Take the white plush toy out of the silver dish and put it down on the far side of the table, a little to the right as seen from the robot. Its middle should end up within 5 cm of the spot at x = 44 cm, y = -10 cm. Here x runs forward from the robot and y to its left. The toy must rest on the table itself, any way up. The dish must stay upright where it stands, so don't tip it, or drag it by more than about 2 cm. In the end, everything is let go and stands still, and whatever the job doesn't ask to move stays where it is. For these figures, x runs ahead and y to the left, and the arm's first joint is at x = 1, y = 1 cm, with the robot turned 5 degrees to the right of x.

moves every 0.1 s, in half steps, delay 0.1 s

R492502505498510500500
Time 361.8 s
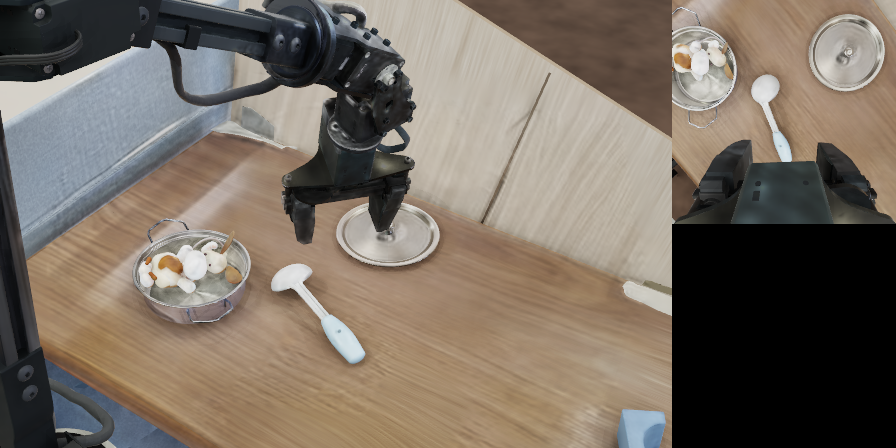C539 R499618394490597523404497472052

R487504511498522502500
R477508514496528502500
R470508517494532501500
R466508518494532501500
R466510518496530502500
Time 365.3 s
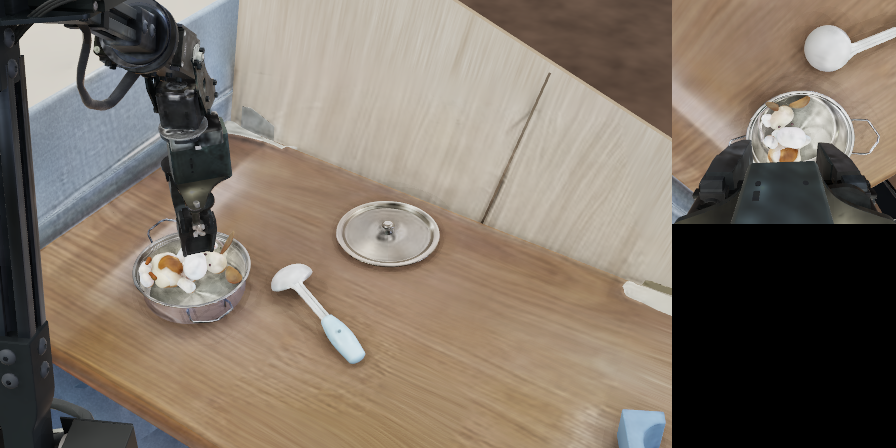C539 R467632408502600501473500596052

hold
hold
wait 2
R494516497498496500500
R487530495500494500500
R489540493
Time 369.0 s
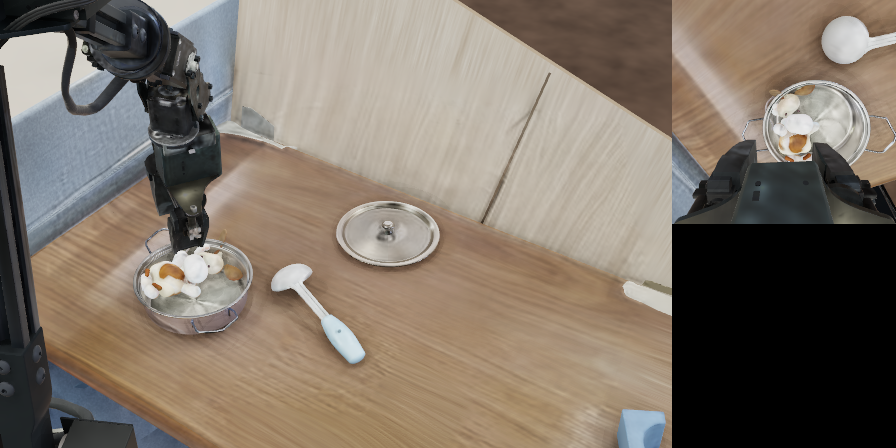C539 R465630406494599515458484589045

R505514489515494509500
R503516494517494508500
R505518493517494508500
R505512491509498505500
R505512493509500505500
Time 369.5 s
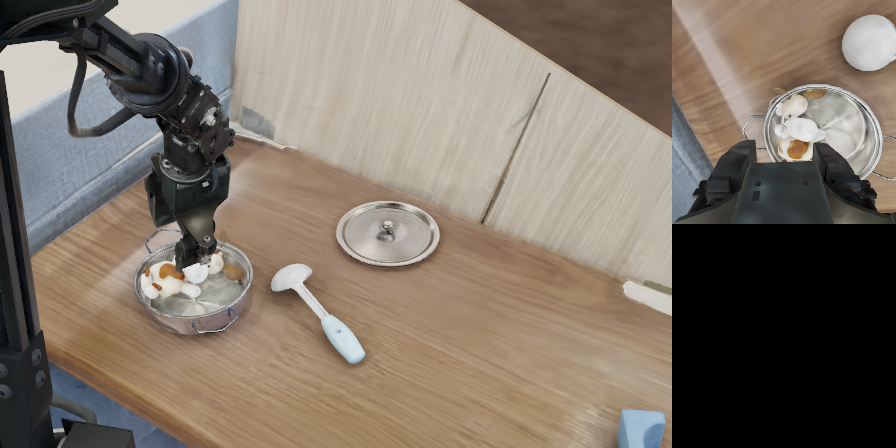C539 R465633405485595527452469582045

R502514498515494509500
R505518493515494511500
R507522491507500505500
R507522493498506502500
R503524494496504500500
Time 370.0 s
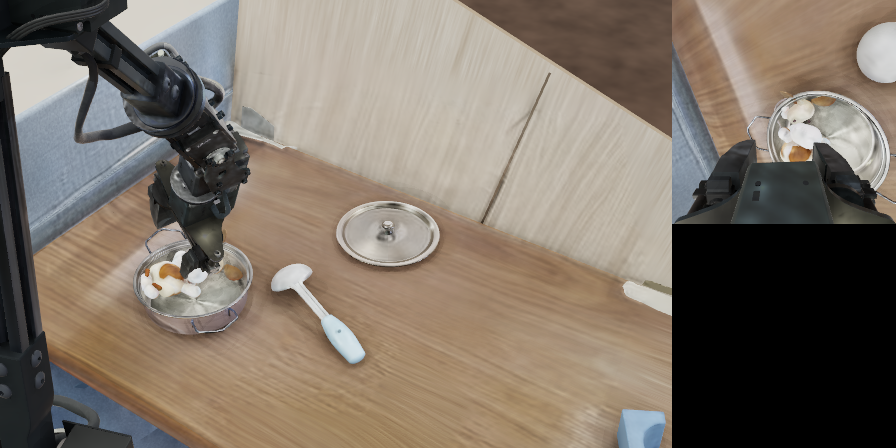C539 R465634406478590538449456574045

R503522492
R501522492
R501524492
R501524492494502503500
R501520492494502503500
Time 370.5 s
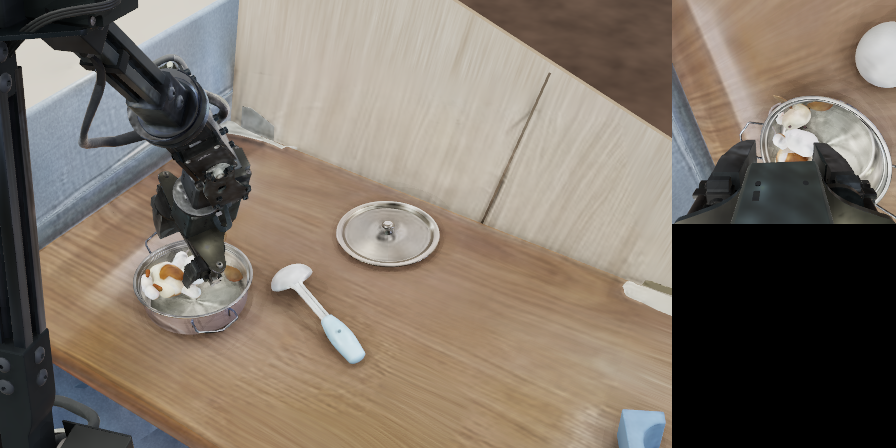C539 R465637406478590538449456574045

R501516494
R501510494
R501510494
R504508496
R503508494
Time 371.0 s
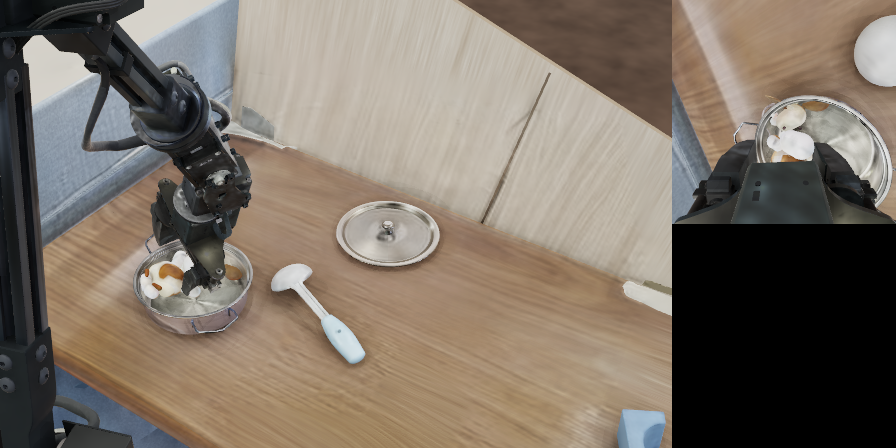C539 R465639406478590537450457575045

R504506496
R502506496
R502504498
hold
hold
